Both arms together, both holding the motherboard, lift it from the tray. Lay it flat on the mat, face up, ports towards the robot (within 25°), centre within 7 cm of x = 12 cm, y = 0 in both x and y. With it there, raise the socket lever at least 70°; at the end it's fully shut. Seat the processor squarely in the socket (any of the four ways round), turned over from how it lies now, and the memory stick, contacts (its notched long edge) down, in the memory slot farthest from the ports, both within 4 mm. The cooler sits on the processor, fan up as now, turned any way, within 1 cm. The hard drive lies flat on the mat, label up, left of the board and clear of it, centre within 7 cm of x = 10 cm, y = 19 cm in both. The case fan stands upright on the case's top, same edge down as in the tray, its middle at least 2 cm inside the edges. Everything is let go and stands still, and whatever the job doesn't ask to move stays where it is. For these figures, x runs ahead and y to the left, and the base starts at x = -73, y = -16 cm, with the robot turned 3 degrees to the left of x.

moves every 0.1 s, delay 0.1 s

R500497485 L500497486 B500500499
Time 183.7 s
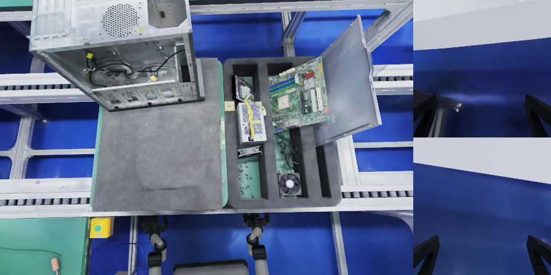C576 R562816225508566574597478510089e561762105 L421813216481566573598520507089e441762098

R499492472 L499494472
R500494461 L498497462
R503502471 L497504471
R504499473 L496500473e503508474
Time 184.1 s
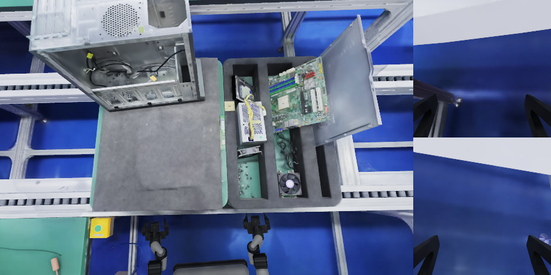C576 R562814214507566575597478511089e563765096 L424811206482565574598519506089e441765088

R502491470e496507468 L497493469e504508469
R502489463e495507461 L497492464
R500500472 L499502473
R499487470 L497490471
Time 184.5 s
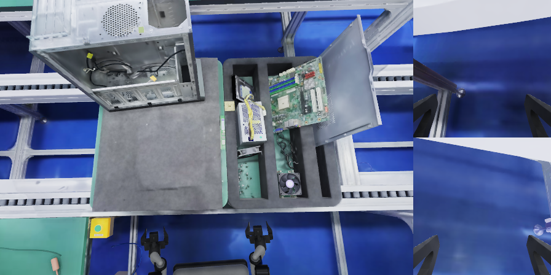C576 R563811203507566575597478510089e564766084 L424808195482565574598520507089e442767077

R501468464 L498473464
R501453471 L499458470
R499454479 L501459477
R500445492 L501450490
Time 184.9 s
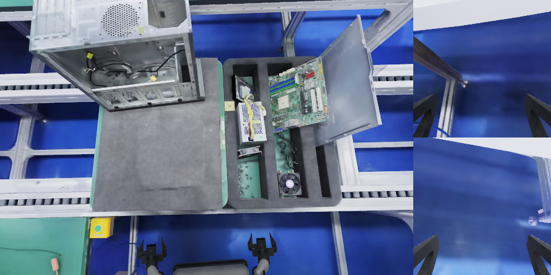C576 R565796191508567573597478510089e569764077 L424793184481566573598520507089e439765069

R499440500 L500446497
R503440504 L501444501
R503459502501499497500 L495461501500500503500
R504457505500498499500 L496458502500500503500
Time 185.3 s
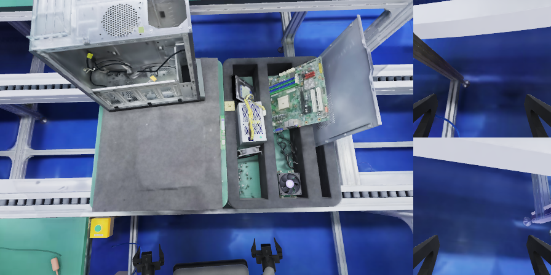C576 R565775193508566574597478510089e580755081 L425774184482566573598519507089e430757071

R499471498500500500500 L498473499
R502459504500500500500 L497461501
R498468500501500500500 L497469500
R498478498 L497481500
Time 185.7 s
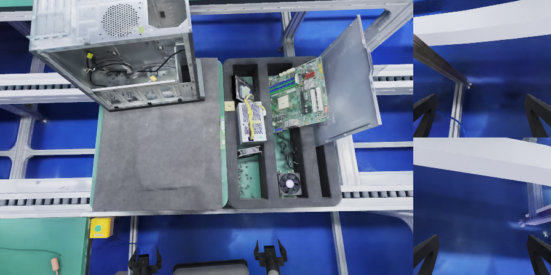C576 R565765193506568573597479511089e582745083 L425764183482566573598519507089e427747072

R501469501501499500500 L498469499
R497474497500500500500 L499478497e501473497
R502459504500500499500 L499464500
R499467500501500499500 L498469500
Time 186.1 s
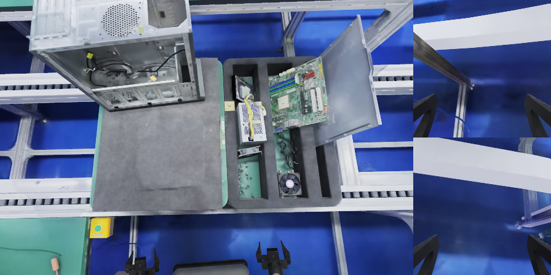C576 R565757192507568573597479511089e582736082 L424756183482566572598519507089e427738072

R497478498 L501482499
R500469500501500501500 L499469499
R496474496500500500500 L498478497e501473497
R503458505500500499500 L499464500
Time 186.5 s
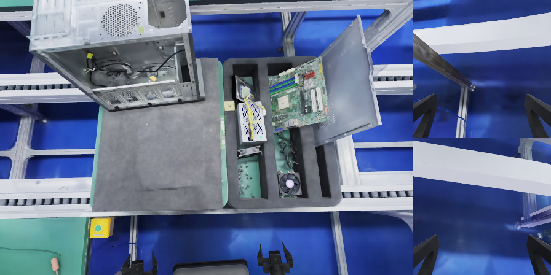C576 R565748193507567574597479511089e582727082 L425747183482566573598519507089e427729072

R499467500501500500500 L499469500
R497477499503501499500 L501482499
R501470500500500500500 L499469499
R496474496500500501500 L499478497e501473497
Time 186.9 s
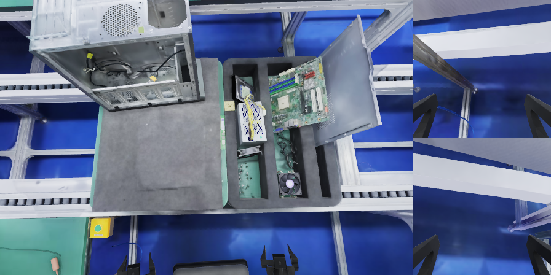C576 R565740192507568573597479511089e582717083 L425738183482566573598519507089e427719072

R501457505501499500500 L499465500499501500500
R499468500501500499500 L498469500501500501500
R500478498 L500482499
R501468501500500501500 L500469499
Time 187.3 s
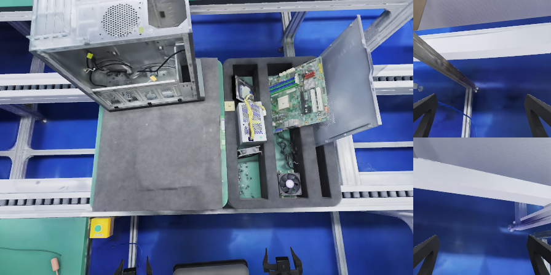C576 R566728193508566575597477510089e582708083 L424728184482565574598519507089e427710071

R496474497500500500500 L500478497
R502457505501500500500 L499464500499501501500
R498468500501500500500 L498469500500500501500
R499478498 L498481499
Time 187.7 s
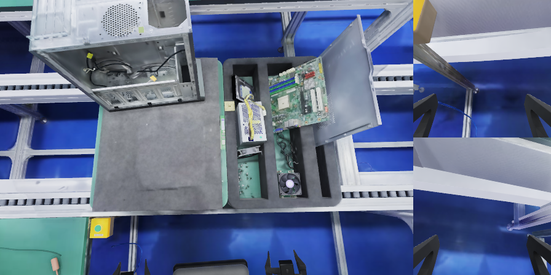C576 R566718193506568573597479511089e582699084 L425720183483567573598518506089e427701071

R499469501500499500500 L498469499e500474501
R495475497500500500500 L498478497e504475498
R499457504500498501500 L500464499498501501500
R497467498500499501500 L500470500
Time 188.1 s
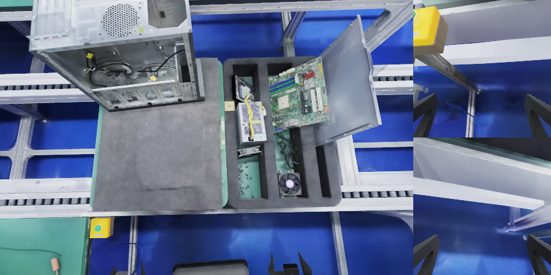C576 R564710193505569572597481512089e582690084 L425711183483567572598518506089e426692071

R502456503500498500500 L501458501499502500500
R499467499501499499500 L498468500
R499457501498497501500 L499458501498504501500
R496468498499498501500 L499469501498503501500
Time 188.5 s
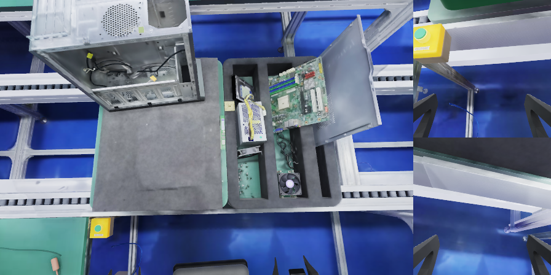C576 R564699192502571571597483515089e584678086 L426700182487569571599517502089e424680073

R499455502499498500500 L499459502497505500500
R496446500495495503500 L501448502494509499500e489460518
R495433504495492504500 L503437503492512499500e483462532
R495428507495491504500 L506434505492514498500
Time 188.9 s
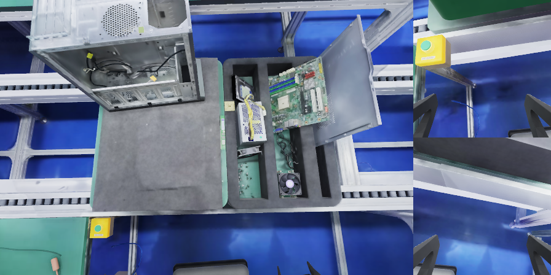C576 R563680193495575566596487523089e586666092 L427684183497576565599513489089e418667078

R493436506495488506500 L506440505491515498500
R495461505497495503500 L501465504495508499500
R499463504494495499500 L500466502494508500500
R487456502489488502500 L505460499490513498500
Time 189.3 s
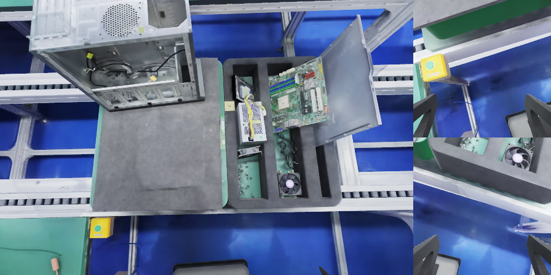C576 R559664193482580557593495536089e591650104 L429668184510581557596507472089e409649088

R491449508491486496500 L508452502491516501500
R492457510493486492500 L508454503492516503500
R488478507492484492500 L512469499492516503500e473417514
R490488508494485491500e518422514 L511475500494516504500e480415509
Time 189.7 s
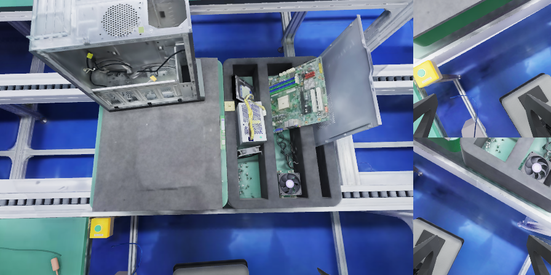C576 R553650195476588541582496557089e599624113 L436653184524587542586500449089e400623094

R493490510495485489500e508428514 L510482499495516507500
R493487511496485489500 L511484502497515508500
R490485513497485490500 L516486503498516507500
R486487512497484491500 L518487503499517506500e508466512
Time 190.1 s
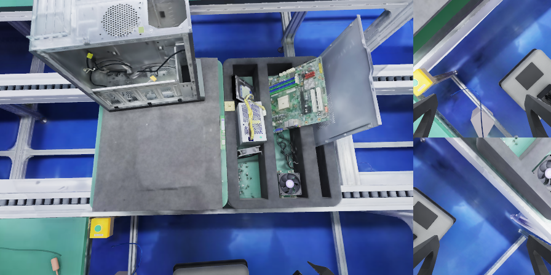C576 R550649198483595528567490574089e600600120 L442650182525593526571500430089e397601098

R484488512496484491500 L520487503499517505500e510470512
R484487513496484491500e479461516 L520486503498516506500
R482487513496484492500e477465515 L521486504499517506500
R483487513496483492500 L524488503498518505500
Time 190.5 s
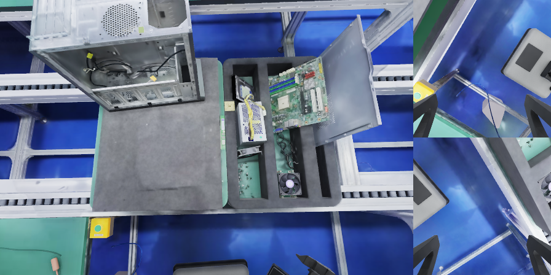C576 R545648201491598516548490587089e592586125 L450647182524596515552500415089e401591103

R483488512496483491500 L526490498498517504500
R482492509495483491500 L530490494499518503500
R483494508496485492500 L532493486500515499500
R486495507496487494500 L531495482501510496500
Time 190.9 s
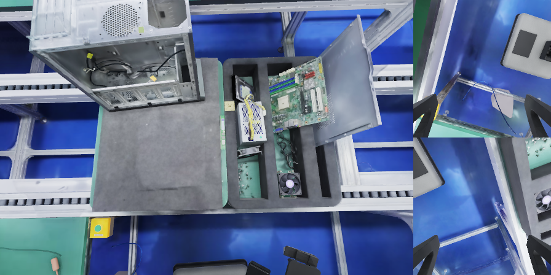C576 R540646204501600510527490596089e583578130 L461645180523597506531499405089e404588107

R488497506496488494500 L531498478501509494500
R489497505496489494500 L529500479501508494500e499497497
R487497505496489494500 L528500478501508494500e500494497
R489498505496489494500 L525499479501507495500
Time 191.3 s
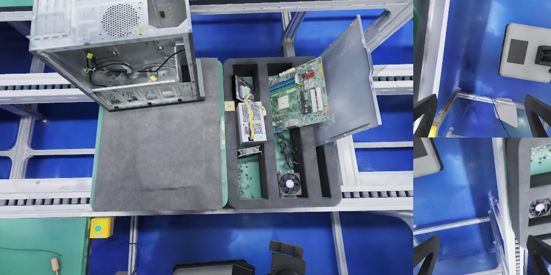C576 R536644207509599505512494599089e577575133 L475645172533594504519498402089e404589108

R492499502497492496500 L516497488502504497500
R493499501497494497500 L513499490501503497500
R495499502498494496500 L514500489500504497500e501493498
R494500502498494497500 L515500487500504497500e502490498
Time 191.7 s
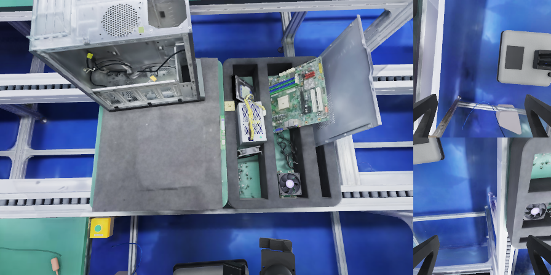C576 R534644208514599503503496600089e573574135 L482645167538593503513498401089e404588107

R494500500498495498500 L510498492501503498500
R496500501498496498500e491493502 L507497497502502498500
R497500501498496498500e491492501 L507498496
R495499501499496498500 L507498494500502498500e502488498
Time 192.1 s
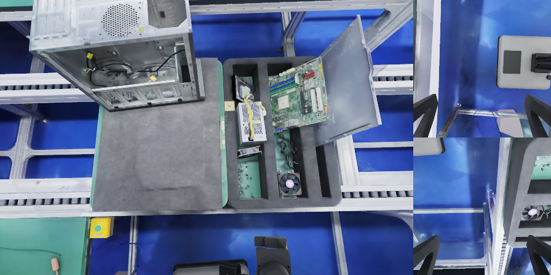C576 R533644208517599501498499600089e570573135 L486644165540592504510500401089e404586107

R495499501500496498500 L507499494e503485497
R496501500499497498500 L504497499502501499500
R498501500498497499500 L504497501
R498500499 L503498500
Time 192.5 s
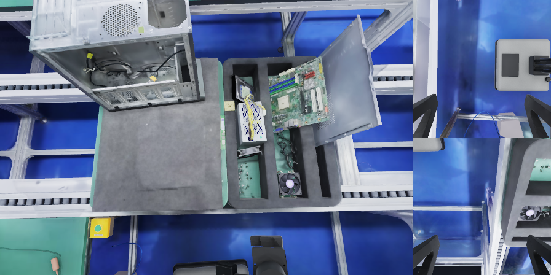C576 R532644209518598501495500600089e568572136 L488645163542591503508500400089e405583107

Re496495500 Le501494499
Re496495500 Le501494498
R498500500 L500498501
R498500500 L500498502
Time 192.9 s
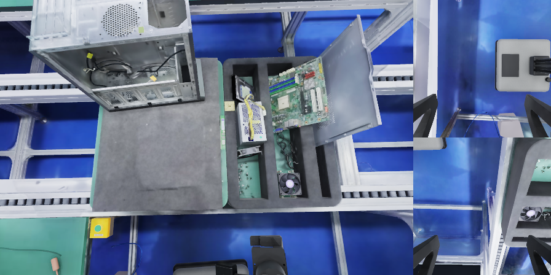C576 R532644209519598500494501600089e568571136 L489644162542591502508499400089e405583106

L500499502
hold
hold
hold
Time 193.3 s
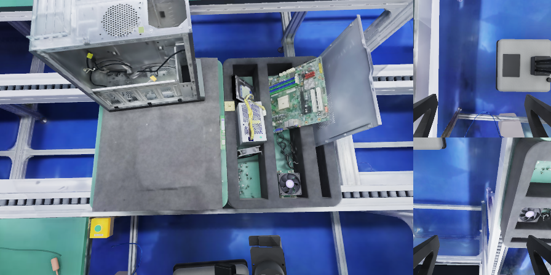C576 R531644209519598501493500600089e567571136 L489644163542591503508500400089e405582107

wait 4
B505499499
B510497499
B514496499
B517495499
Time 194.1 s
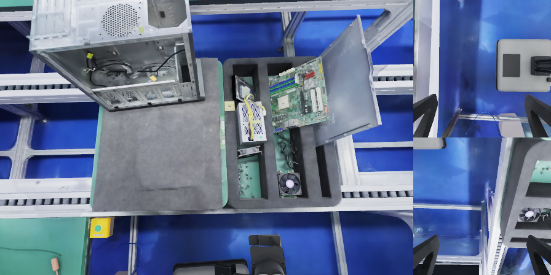C576 R532644210519598501493501600089e568571137 L489644164542591503508500400089e406582108

B518495499
B518494499
B518494499
B519494499
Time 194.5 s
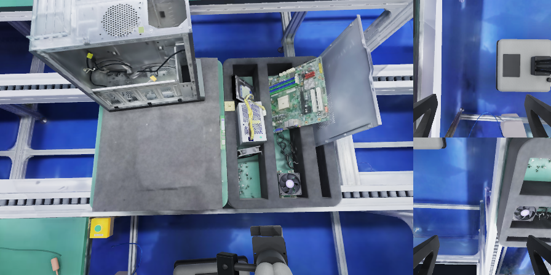C576 R533644215519598501494501600089e569571142 L490644169542591503508500400089e407582113

B519494499
B519495498
B518495499
B518495499
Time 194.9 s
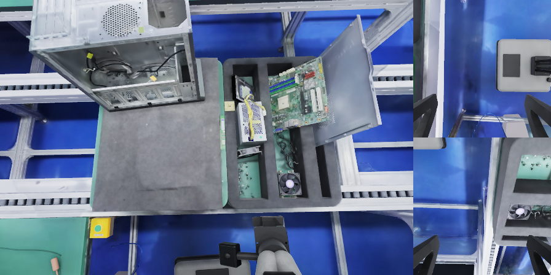C576 R534644220519598501494501600089e570571147 L491644174542591503507500400089e408582118

B518494499
B518494499
B519494499
B519494498
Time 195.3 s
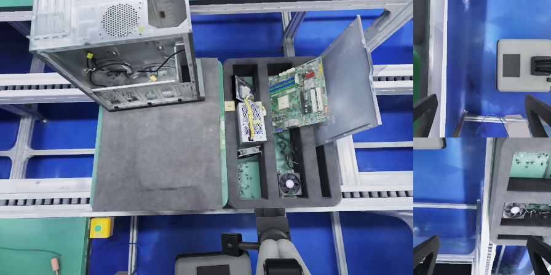C576 R535644225519598501494501600089e571571151 L492644179542591503507500400089e409582123

B519495498
B518495499
B518495499
B518494499
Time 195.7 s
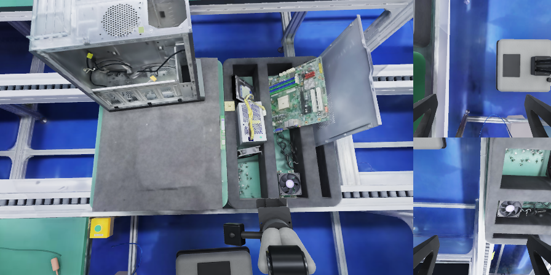C576 R537644229519598501494501600089e572571156 L493644184542591503507500400089e410582128

B518494499
B519494499
B519494499
B519495499
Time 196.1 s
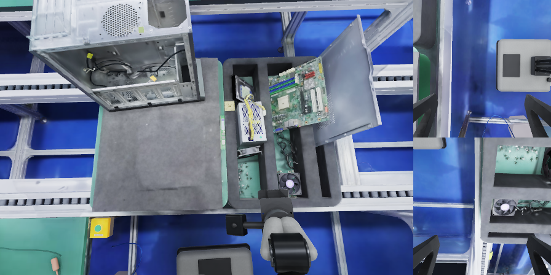C576 R538644234519598500494501600089e573571161 L495644189542591503507500400089e411582133

B518495498
B518495498
B518494499
B518494499
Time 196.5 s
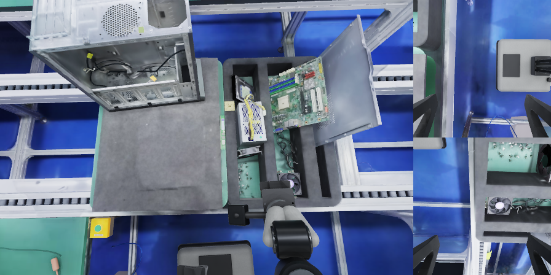C576 R539644239519598500495501600089e574571166 L496644194542591503507500400089e412582139

B519494499
B519495499
B519495499
B518495499
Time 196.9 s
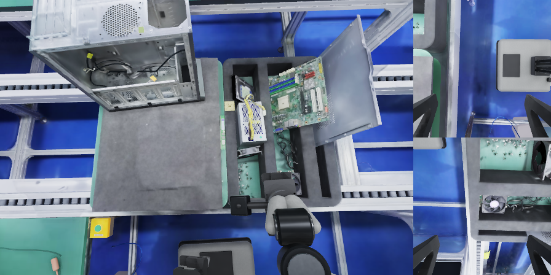C576 R540644244519598500495501600089e575571171 L497644199542591503506500400089e413582144

B518494499
B518494499
B518494499
B519494498
